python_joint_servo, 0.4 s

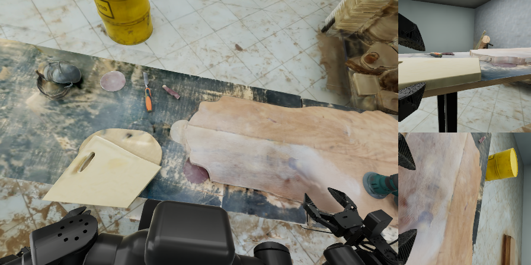R joints 22 -23 -71 -151 4 75 95, 268 -449 192, 77 30 -56, 36 -93 -1, 95. L joints -48 135 -141 -126 -59 -2 70, 67 357 76, 86 -44 -25, -24 6 -97, 56. Camera 141 25 869, 36 -4 -93, 15 -98 10
right.servo_j([0.381, -0.406, -1.244, -2.631, 0.077, 1.305, 1.666])
right.gripper.move(0.095)
left.servo_j([-0.838, 2.350, -2.454, -2.202, -1.025, -0.028, 1.223])
left.gripper.move(0.056)

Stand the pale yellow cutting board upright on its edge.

left.servo_j([-1.027, 2.224, -2.617, -2.044, -1.042, 0.029, 1.328])
left.gripper.move(0.057)
